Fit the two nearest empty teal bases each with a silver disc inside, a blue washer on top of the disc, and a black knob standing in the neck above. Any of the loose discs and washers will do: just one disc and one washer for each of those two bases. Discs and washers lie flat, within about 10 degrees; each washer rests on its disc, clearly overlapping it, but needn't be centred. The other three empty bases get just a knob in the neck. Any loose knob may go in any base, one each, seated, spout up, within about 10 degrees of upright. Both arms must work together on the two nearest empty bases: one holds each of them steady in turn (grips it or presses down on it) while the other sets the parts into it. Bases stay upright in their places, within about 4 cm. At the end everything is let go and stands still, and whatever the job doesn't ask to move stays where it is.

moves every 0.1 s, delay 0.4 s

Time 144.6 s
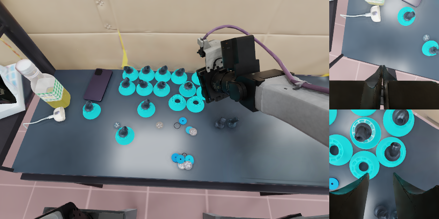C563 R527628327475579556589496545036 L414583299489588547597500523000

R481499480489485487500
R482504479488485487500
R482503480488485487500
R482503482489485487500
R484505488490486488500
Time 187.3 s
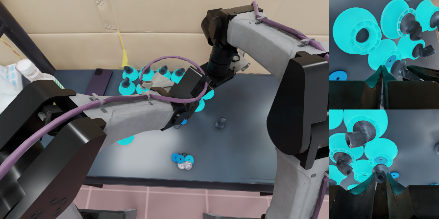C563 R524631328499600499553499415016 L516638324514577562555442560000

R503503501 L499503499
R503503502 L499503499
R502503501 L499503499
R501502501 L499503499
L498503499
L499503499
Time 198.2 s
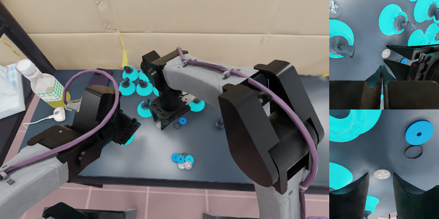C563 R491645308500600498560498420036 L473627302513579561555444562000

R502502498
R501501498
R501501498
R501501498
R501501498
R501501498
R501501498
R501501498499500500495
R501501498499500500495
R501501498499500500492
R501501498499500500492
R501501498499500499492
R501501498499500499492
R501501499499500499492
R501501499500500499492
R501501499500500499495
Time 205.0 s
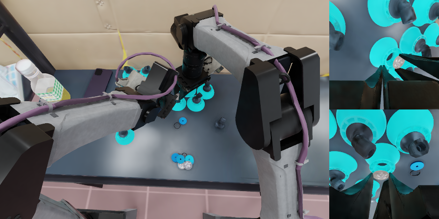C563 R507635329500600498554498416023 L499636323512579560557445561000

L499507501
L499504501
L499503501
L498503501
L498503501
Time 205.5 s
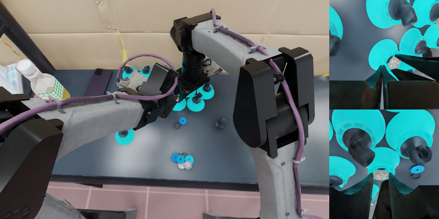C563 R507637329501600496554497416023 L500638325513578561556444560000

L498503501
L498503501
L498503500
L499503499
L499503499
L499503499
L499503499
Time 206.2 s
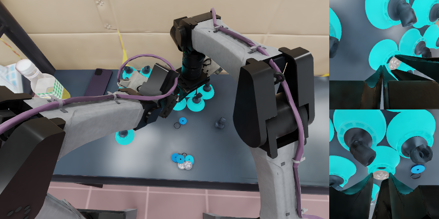C563 R507637329501600497554497416023 L500638325513578561556443560000

L500503498
L500503498
L499503499
L499503499
L500503498
R500500500500500500514 L500502498
R500500500500500500513 L499503498
R500500500500500500509 L499503499
L499502499
L500502498
L500502498
L500502498
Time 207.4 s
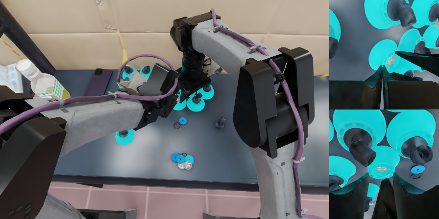C563 R507637329501600497554497416036 L500638325513578562556443560000

L499502499
R499487502504500501500 L501482502503500497500
R498473504507500502500 L504461505508500494500
R501471491506498502500 L500449507508500494500
R502469480507497502500 L496438510509500493500
R505476465506495502500 L486446509507500495500
R506485459505494501500 L480459505505501497500
R505493459502494501500 L480469501504502498500
R503501465502493500500 L484475499503503498500
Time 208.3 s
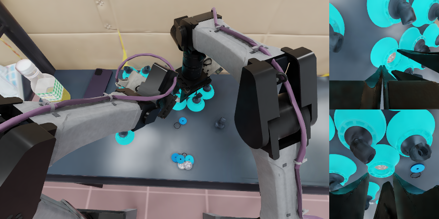C563 R508635328500600499554500416036 L498634324513578561555443561000

R502505474502494500500 L487479498502503498500
R501504479502494500500 L493478501503503498500
R501503485501496500500 L499479502504503498500
R500502489500496500500 L503479503505503497500
R500501492500497500500 L503480504505502497500
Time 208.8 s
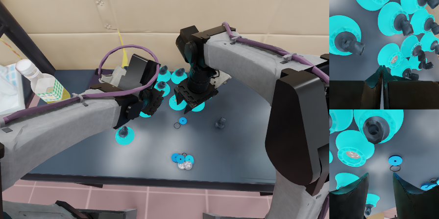C563 R510635316498600503557503418036 L488630323510580559555446563000

R500503492 L503481504504502497500
R500506491 L503482505504502497500
R501508489498497499500 L503483505504502497500
R501509489497497499500 L503484505504501498500
R501509489497497499500 L503485505504501498500
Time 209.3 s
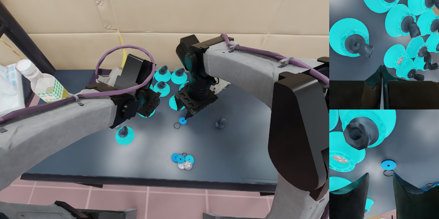C563 R510638315498600503558504419036 L487631322510581558556447564000

R501509489497498499500 L503484505504501498500
R501508489497498499500 L503484505504501498500
R501507489497498499500 L503485505504501498500
R501507489497498499500 L503484505504501498500
R501507489498498499500 L503485505504501498500
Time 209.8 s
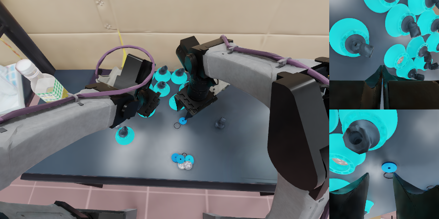C563 R510639315498600503559504419036 L487631322511581558557447563000

R500505491 L503485505504501498500
R499502495 L503486504503501498500
L503489504503501498500
L502492504
L502495504
L501495504
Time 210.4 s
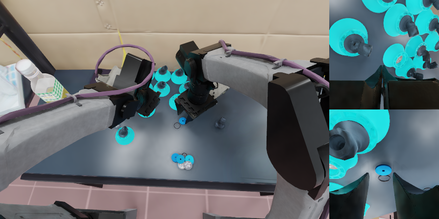C563 R511642312499600500560501420036 L487629322511580559557446562000

L502496503
L501496503
L501497502
R500498500 L501498502
R500498500
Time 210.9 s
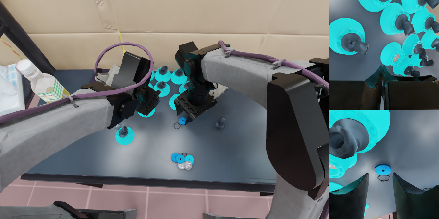C563 R511642312499600500560501420036 L487628322512579559557445561000

R500498501
R500497501
R500497501
R500498501
R500498501
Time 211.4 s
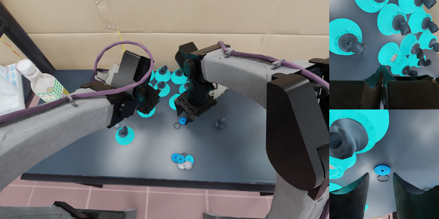C563 R511642312499600501560501420036 L488627323513579560557444561000

R500498501
R500498501
R500498501
R500498501
R501501501500500500500
R502504501499500499500
R503506500
R503508500498501499500
R503511499497501499500
R503511499497501499500
R503511499497500499500
R503511499497500499500
R502511499497500499500
R502511499497500499500
R502511499497501499500
R502510499497500499500
R501507499
R500503500
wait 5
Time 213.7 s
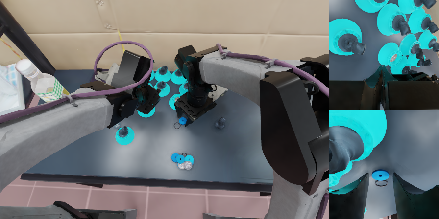C563 R511645311500600498561498421036 L488627323513579560557444561000

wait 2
R500499501500501500495
R500499501500501500495
R500499501500501500492
R500499501500501500492
R500499501500501500492
R500500501501501500492
R500500501501501500492
R501500499500500500492
R501500499500500500495
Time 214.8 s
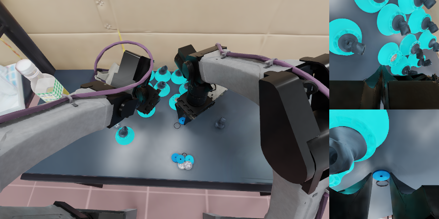C563 R511645312500600498561499421024 L488627323513579560557444561000

R501500499500500500506
R499486504503501501500
R497472509507501503500
R494460515510501504500
R493450525510502504500
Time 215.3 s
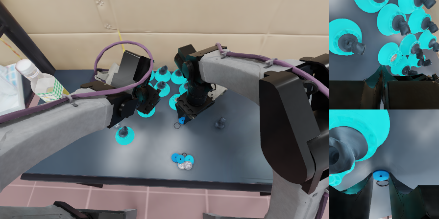C563 R511644312500600498561499421023 L488627323513579560557444561000

R492447533508504503500
R494455533506504502500
R495468536503505501500 L508497503501500499500
R497482536500505500500 L516494505
R498493529499504500500 L516494505
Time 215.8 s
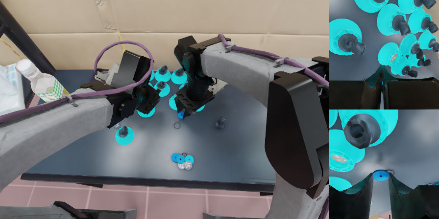C563 R509634317498600503559504420023 L488627323513579560557444561000

R499506520498503500500 L524503501
R500514512498503499500 L526513496497498502500
R500516507497502499500 L522516494496498502500
R501518502496501499500 L511520493496497503500
R502516500497501499500 L502522494496496503500
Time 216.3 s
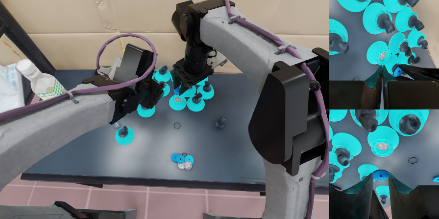C563 R507625330497600506555507417023 L492623326516576563556440558000

R503515498497501499500 L501525494496497503500
R503515496496501499500 L500524493497498503500
R504517495496501498500 L499524491496498504500
R504516495496501498500 L497523489496498504500
R504512495497501499500 L496525489496498504500
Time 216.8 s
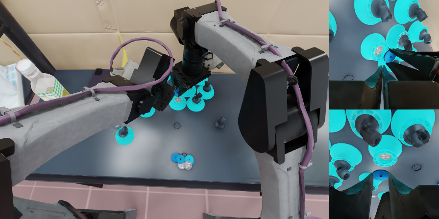C563 R506631330499600502554502416023 L499627325515577561556442559000

R504509495497500499500 L496526490496498504500
R504508495497500499500 L494530488495498504500
R504507496 L494533486494499505500
R503507496 L493530486494499505500
R503507496 L493527486495499504500
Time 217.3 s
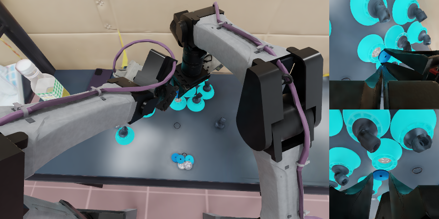C563 R506633330499600500554501416023 L500627326516576563555441558000

R502506496 L494524487495499504500
R501503498 L493523486495499504500
L493522486495499504500
L494522486495499504500
L495518489496499504500
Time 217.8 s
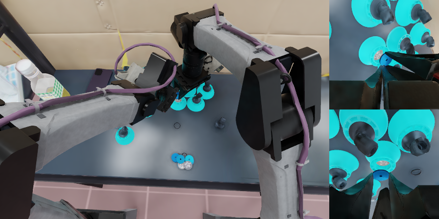C563 R507634330500600499554499416023 L500630326515577563556441559000

L497511494497499502500
L497504498
L498502499
L498502499
L499501499
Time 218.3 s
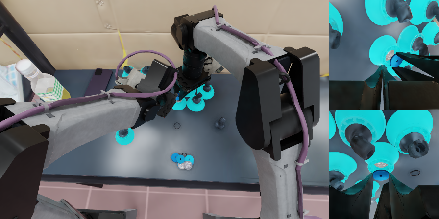C563 R507635329500600498554498416023 L499635323513579560557445561000

hold
hold
hold
hold
R500501502 L501500504502500499500
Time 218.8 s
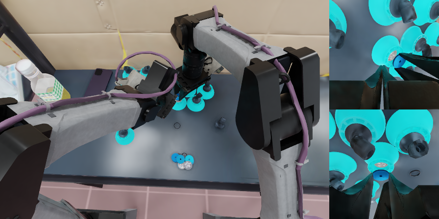C563 R507635329500600498554498416023 L499636323512580559557446562000

R501504502 L503500507503499498500
R501504502 L502500507
R501505501499500500500 L501501507
R500506499 L502501508503499499500
R500504500 L502503507502500499500
L501505504
L500506502500500500500
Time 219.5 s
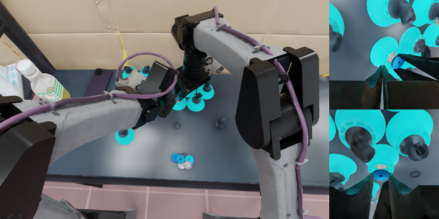C563 R508636329500600497553498415023 L499637324513579560556445561000

L500504502
L499503501
L500503501
L500503501
L500503501
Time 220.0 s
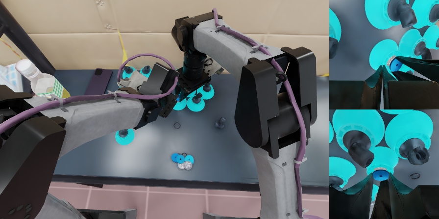C563 R508637329500600497553497415023 L500638325513578561556443561000

L500503501
L499503500
L499503500
L499503499
L499502499
L499502499
L499502499
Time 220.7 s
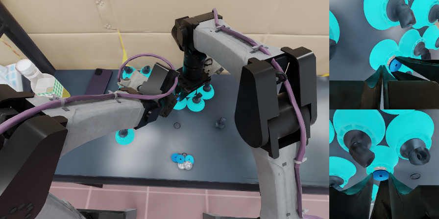C563 R508637330500600497554497416023 L500638326513578561555443560000

L499502499
L499502499
L499502499
L500502499
L500502499
R500501500 L499502499
R501501501 L499502499
L499502499
L500502499
L500502499
L499502499
L499502499
L500502499
L500502499
L500502499
L499502499
R500499501501501500514 L499502499
R500499501501501500506 L499502499
L500502499
L500502499
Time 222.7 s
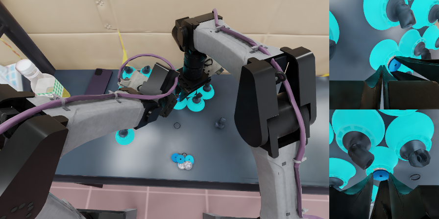C563 R508638330500600497554497416023 L500638326513578561555443560000

L500502499
hold
L500502499
R500486501503500500500 L499502499
R499472504507500501500 L499502499
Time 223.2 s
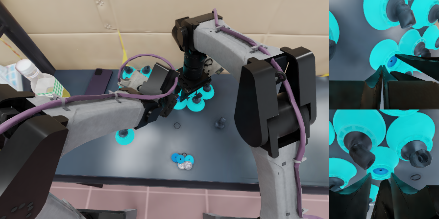C563 R508637330500600497554498416029 L500638326513578561555443560000

R510467497509496499500 L500502499
R521463490511492497500 L500502499
R532466484512490495500 L499502499
R539472482512488493500 L499502499
R538479481510488492500 L500502499
R539483479509488492500 L500502499
R539484478509487492500 L499502499
R538484479508488492500
R539485480509487491500 L500502499
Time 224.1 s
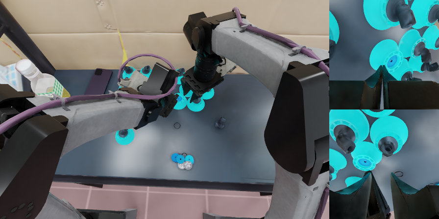C563 R518629323502600509560506420029 L500638326513578561555443560000

R537488481509487491500 L499502499
R535490481508487491500 L499502499
R524491488506490493500 L500502499
R519496491505491493500 L499502499
R516501494505491493500 L499502499
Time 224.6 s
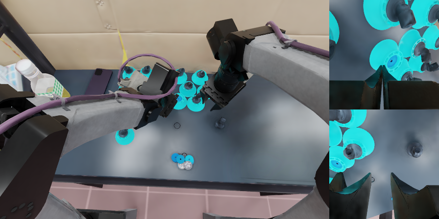C563 R532627314507598519570508429029 L500638326513578561555443560000

R514501494504493494500 L500502499
R510501497502495495500 L500502499
R506501499501497496500 L499502499
R505503500501498497500
R504505500500498497500 L500502499
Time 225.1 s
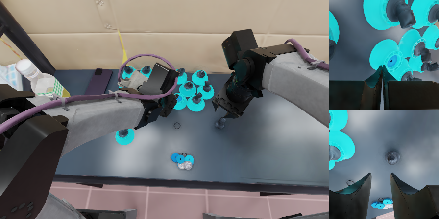C563 R539629310510597524577508436029 L500638326513578561555443560000

R504507499499498497500 L500502499
R504509499499498497500 L500502499
R504511498498499497500
R504510498497499497500 L499502499
R504506499498499497500 L499502499
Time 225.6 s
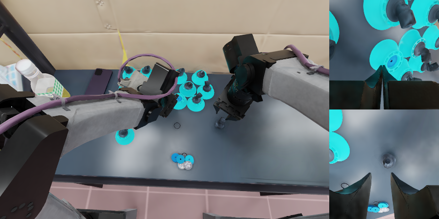C563 R540630310511596525578508438029 L500638326513578561555443560000

R504504500499499497500 L500502499
R504502500 L499502499
R504502500 L499502499
R504502500 L500502499
R503502500
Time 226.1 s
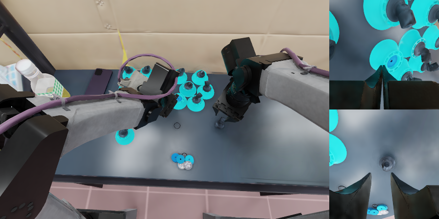C563 R540632310511597523578506438029 L500638326513578561555443560000

R502501500 L499502499
L499502499
L500502499
L500502499
hold
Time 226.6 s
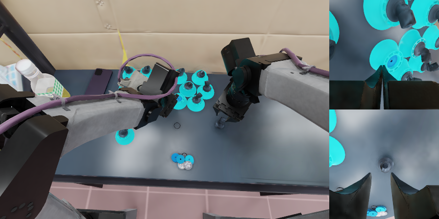C563 R541633310513596523578505438029 L500638326513578561555443560000

L499502499
R499505499499499500500 L499502499
R499509498497499500500 L499502499
R499512497496499500500 L500502499
R499511497496500500500 L500502499
R499509498 L499502499
R498508498498500500500 L499502499
R498508498497500500500 L499502499
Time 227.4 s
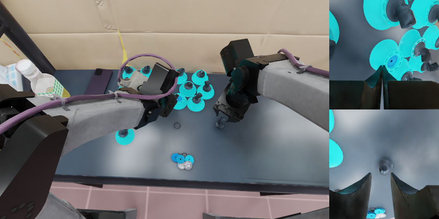C563 R541635309514597521579502439029 L500638326513578561555443560000

R499510497497500500500 L500502499
R499506498 L500502499
R498502499
R498501499 L499502499
R498501499 L499502499
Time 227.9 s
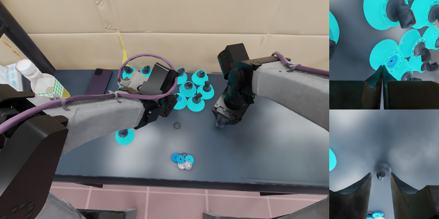C563 R541639309514597518579499439029 L500638326513578561555443560000

R498501499 L500502499
R498501499 L500502499
L499502499
L499502499
R499500499499500501494
R499500499500500501494
R499500500500500500489 L500502499
R499500500500500501489 L500502499
R499500500500500501490 L499502499
R499499500500500501491
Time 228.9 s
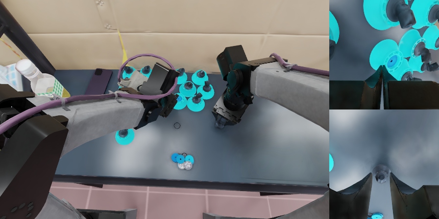C563 R541640309515598517579499439023 L500638326513578561555443560000

R499499500500500500494 L499502499
R499499500500500500495 L500502499
R497484508505501502504
R496468516510502503500
R484463523507505506500
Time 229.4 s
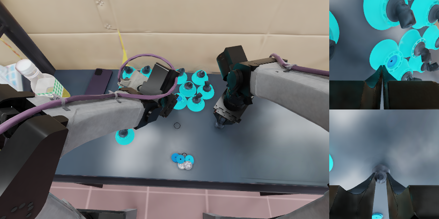C563 R541640308515598517579499439016 L500638326513578561555443560000

R472460531504509508500
R464464536503511509500
R460474533500512509500 L499502499
R461479527499512508500
R461478529500512508500
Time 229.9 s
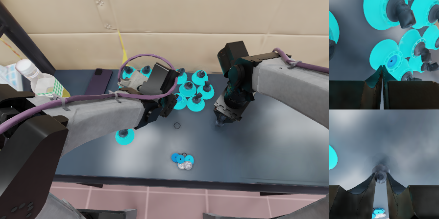C563 R539632312512598517577501436016 L500638326513578561555443560000

R460476529500512508500 L499502499
R460477529500512508500 L500502499
R461481528500512508500
R463484526500511508500 L499502499
R467486523500510508500
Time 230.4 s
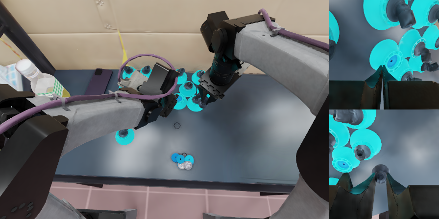C563 R524624322506599512568505427016 L500638326513578561555443560000

R476489516500508506500 L499502499
R482497512500507505500
R487504509499506504500
R489506507499504503500 L500502499
R492506504499503502500 L499502499
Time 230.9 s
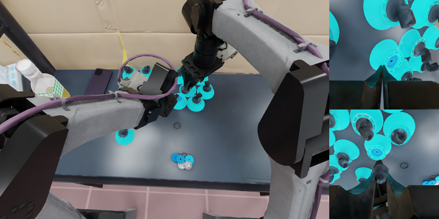C563 R512620331500600509558507419016 L500638326513578561555443560000

R494504502499501501500 L499502499
R495503501 L500502499
R495505500499500500500 L500502499
R496507499498500500500
R496508498 L499502499
